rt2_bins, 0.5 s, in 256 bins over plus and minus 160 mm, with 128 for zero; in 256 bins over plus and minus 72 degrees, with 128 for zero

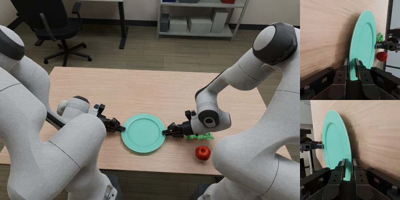R 333 -34 32, 0 86 -52, 1 -52 -86, 13. L 333 210 33, 1 -86 -50, 0 -50 86, 13. Camera -173 22 880, 65 4 -75, 8 -100 1

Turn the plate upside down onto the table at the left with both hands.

0 128 128 128 128 128 128 216 128 128 128 128 128 128 216
